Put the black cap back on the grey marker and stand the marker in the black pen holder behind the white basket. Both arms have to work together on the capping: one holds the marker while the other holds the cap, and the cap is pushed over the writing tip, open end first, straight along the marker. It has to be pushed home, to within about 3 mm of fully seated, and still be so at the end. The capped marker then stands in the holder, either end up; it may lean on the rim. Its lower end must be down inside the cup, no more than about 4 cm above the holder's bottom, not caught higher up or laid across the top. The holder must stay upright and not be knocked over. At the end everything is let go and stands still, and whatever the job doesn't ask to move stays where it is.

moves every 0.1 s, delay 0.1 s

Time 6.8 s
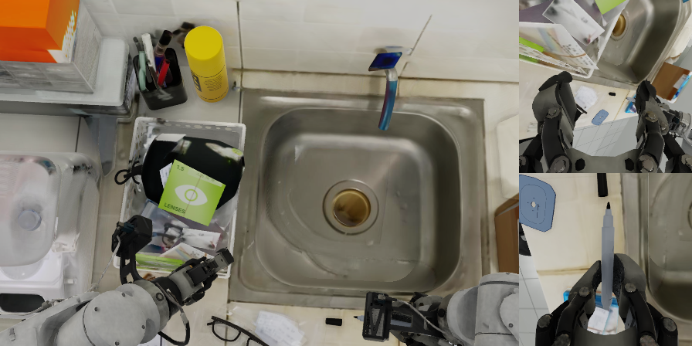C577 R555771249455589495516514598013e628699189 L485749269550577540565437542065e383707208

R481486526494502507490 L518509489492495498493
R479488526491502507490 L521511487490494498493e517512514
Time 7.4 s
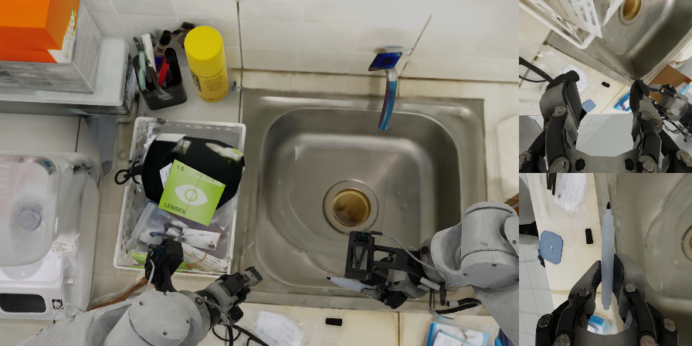C577 R542764263442579481518535592013e618710208 L498756261547583529555446563052e394715216

R483490521491502508490 L522509490489492499493e518501521
R482489521487503510490e487494532 L524510491488490501493
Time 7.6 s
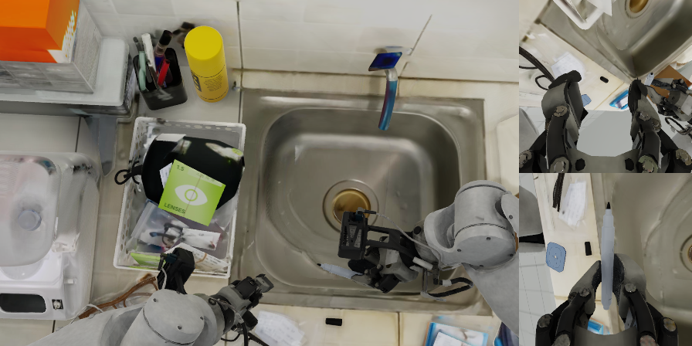C577 R538761268436573475516544588013e614712215 L503758259546585524549452573048e399718219

R487491517488503508490e492488528 L529511488487490501495
R495494512491502505490 L529511489486489501500e531504522
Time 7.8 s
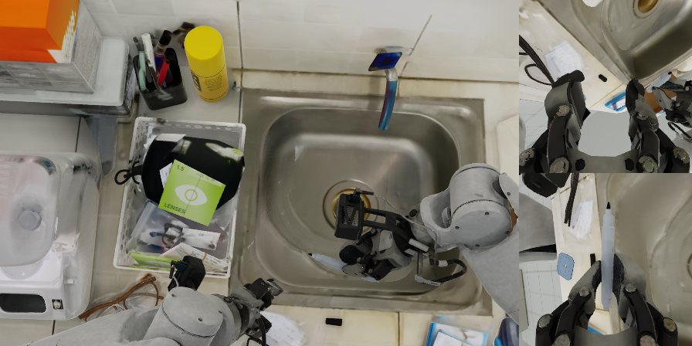C577 R535759271431567471515552584013e612711219 L507760257545587521545458579044e404719222

R498497506496501503490 L529510490486488501500e529499524
R499499503 L526509494488488502500
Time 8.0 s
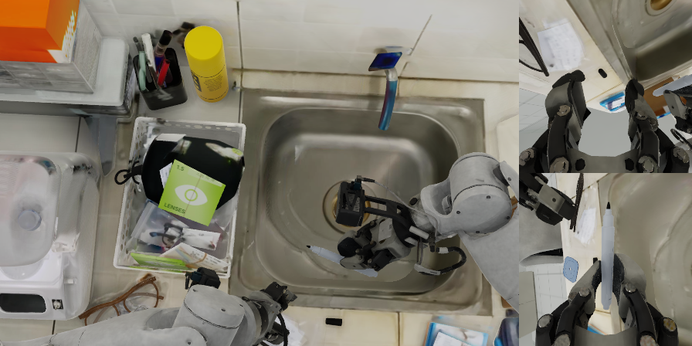C577 R534758273429563468515557581013e611710222 L513762254543589515538468587043e410720226

Re506486506 L527509493487488502500
Re507483507 L525509493488489502500
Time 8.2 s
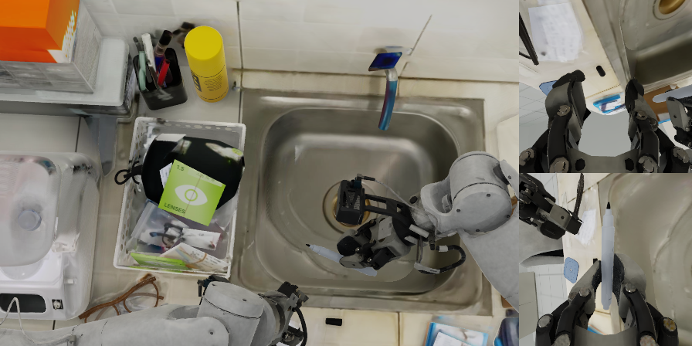C577 R533758273428562468514558581013e612708223 L519764252540591509528479594043e418722229

R503501500 L517505496493493501500e516491517
L513504497494494501500e511486520
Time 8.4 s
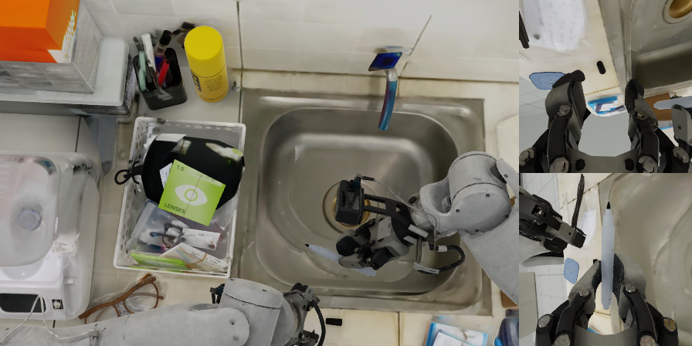C577 R534758273429563468514557581013e612706224 L524766250539592505522486596043e423721232

L511505500495494503500
Re503488505 L512504498494494502500
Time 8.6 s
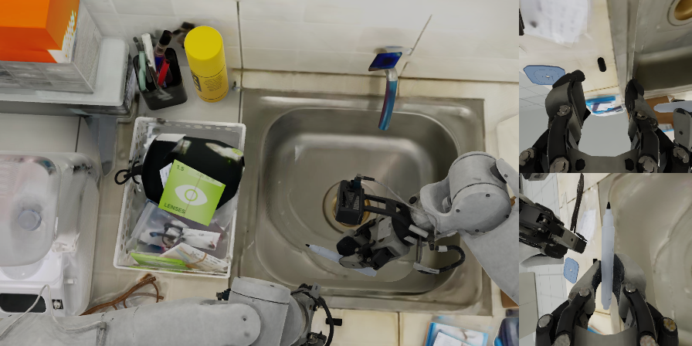C577 R534758273429563468514557581013e613705224 L525766251538593504519488597043e424720234

Re504486506 L511503497495495501500e511490513
R502500501 L507502499497497501500e505486516
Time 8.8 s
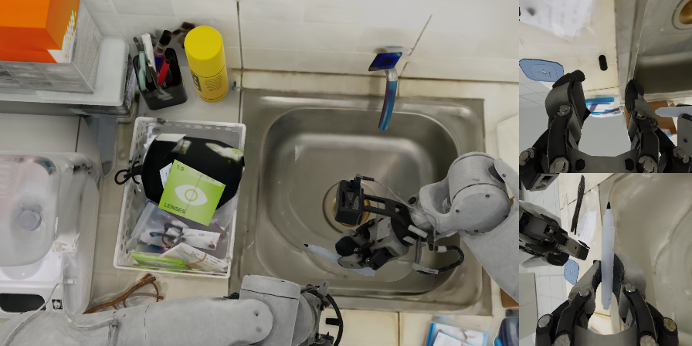C577 R533758273428562468514557581013e613704225 L528767250537593501515493599043e427719236

L504502502498498502500
L506502500497497501500
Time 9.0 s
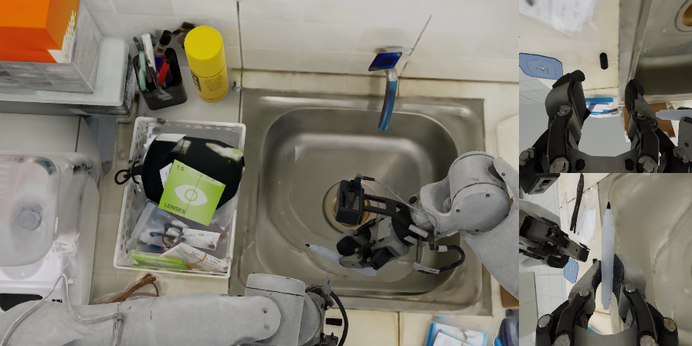C577 R534758273429563468514557581013e614702225 L529767250536593500513495599043e428717238

L507502499497496501500e507490510
Re502491504 L507502499497496501500e506487513
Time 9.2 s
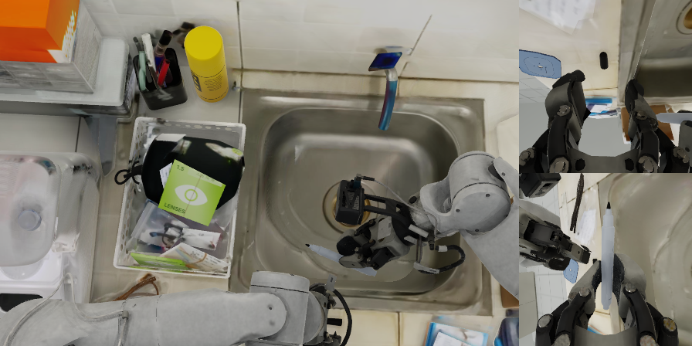C577 R534758273429563468514557581013e614702225 L530768249535594498510498599043e430716239

Re502490504 L505502501499498502500
R503500500 L503501500
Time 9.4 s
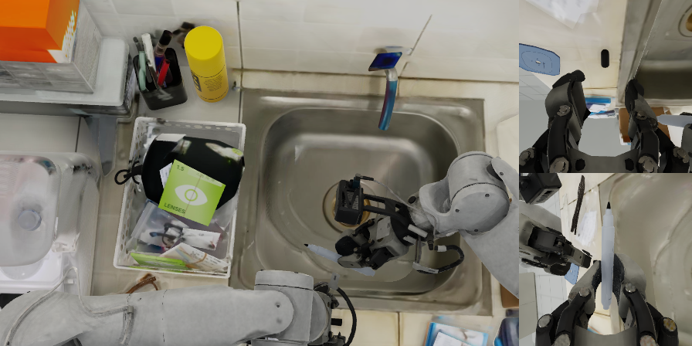C577 R533758273428562468514557581013e614701226 L532768249535594498508500600043e431714241

hold
hold
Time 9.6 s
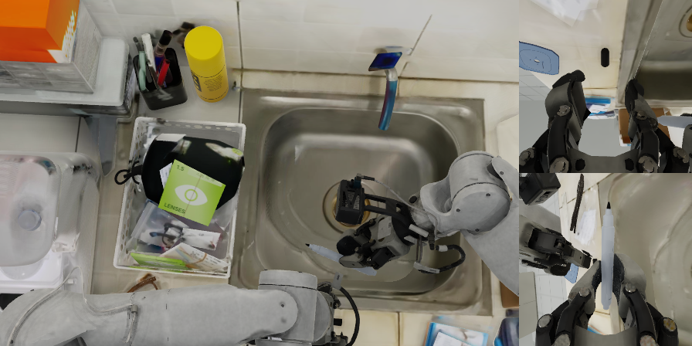C577 R534758273429563468514557581013e614700226 L532768249534594497508500600043e432713242

hold
hold
L502507500500499500487
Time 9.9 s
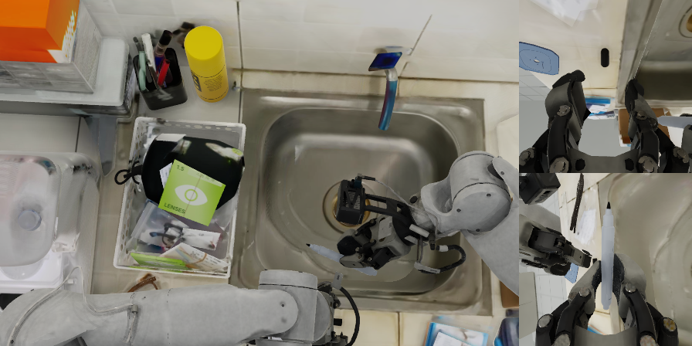C577 R534758273429563468514557581013e614700226 L532768249534594497508500600043e432713242

L504513500500499500487
L503520499499500500492
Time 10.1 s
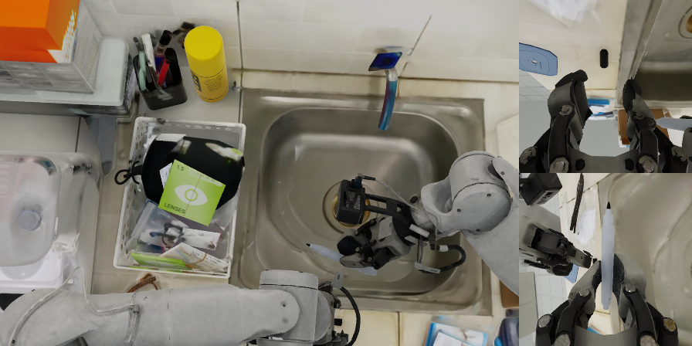C577 R534758273429563468514557581013e614700226 L533771249534594498507500600031e432714241

L502524498e502498502
L500522499e501497503
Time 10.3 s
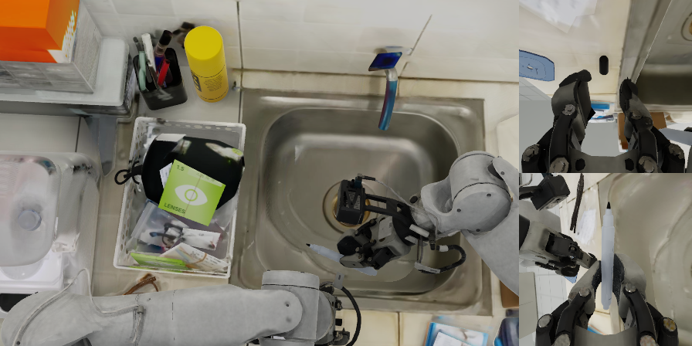C577 R534758273429563468514557581013e614700226 L534775249535594497507501600030e433714241

L499517501
L500511501
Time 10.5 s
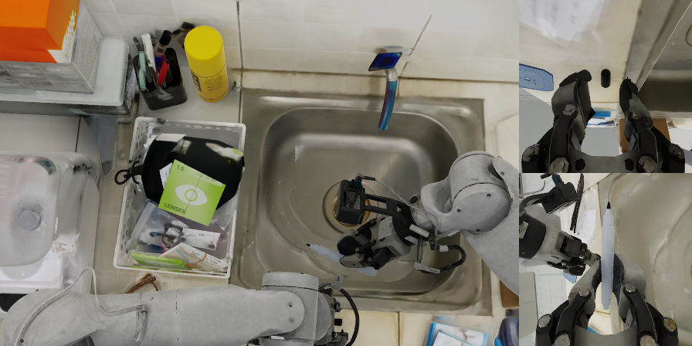C577 R534758273429563468514557581013e614700226 L533778249534594497507501600030e433714242

L500507499
L500504499500500500470
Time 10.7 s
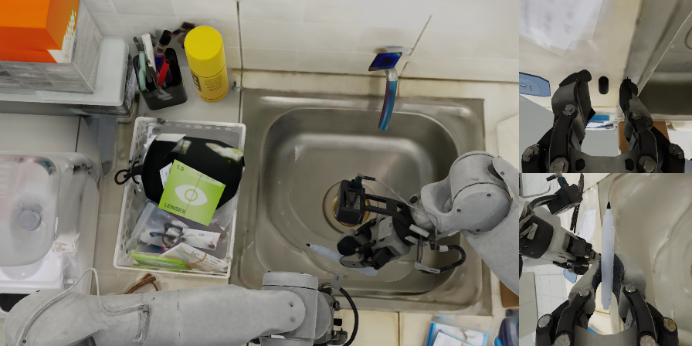C577 R534758273429563468514557581013e614700226 L533780249534594497507501600030e433714241

L500502499500500500470
L501501499500500500483
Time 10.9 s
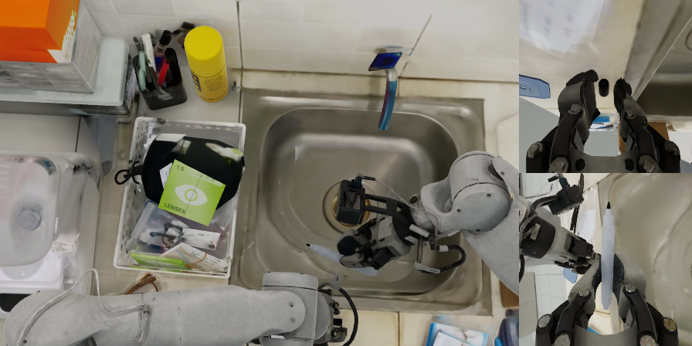C577 R534758273429563468514557581013e614700226 L533781249534594497506501600012e433714241

L501500499500500500489
L500500499500500500489
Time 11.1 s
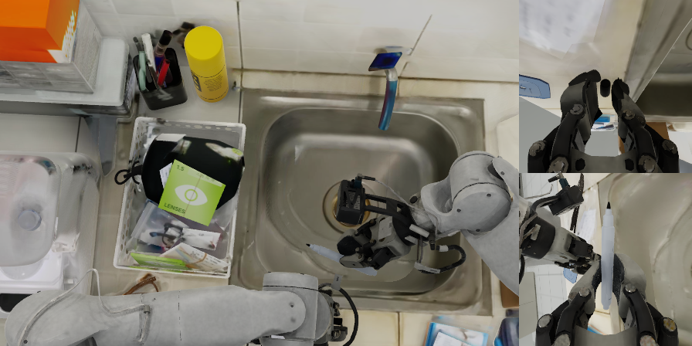C577 R534758273429563468514557581013e614700226 L534781249534594497507501600012e434714241

L500501499500500500489
L500490500
L500478500
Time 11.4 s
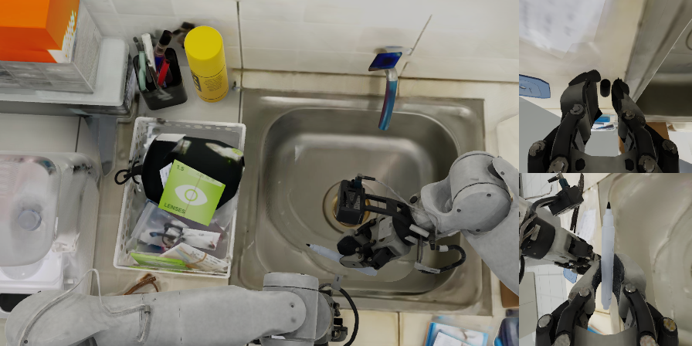C577 R534758273429563468514557581013e614700226 L533780249533594497507501600012e434714242

L501478502505502499490
L499485504510503500490
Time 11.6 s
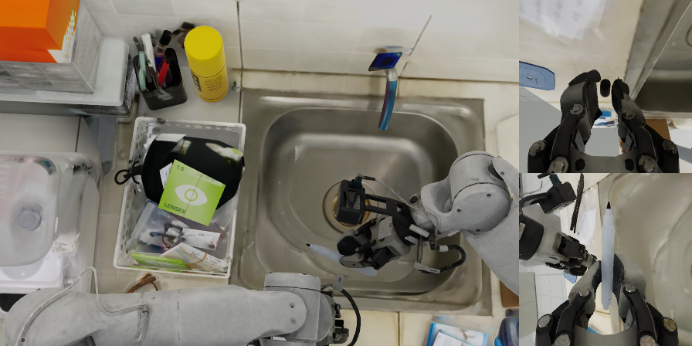C577 R534758273429563468514557581013e614700226 L534776249534594498507500600012e433713242

L495483504513505502490e497482513
L492477506516507502490e496475517
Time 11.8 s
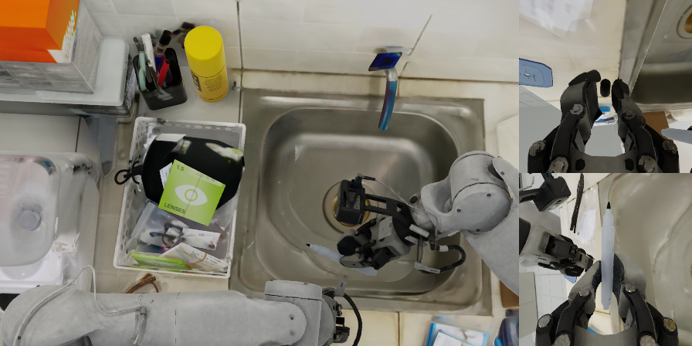C577 R534758273429563468514557581013e614700226 L533772249533594506510490599012e433710245

L487473514518508502490
L482473517517507503490
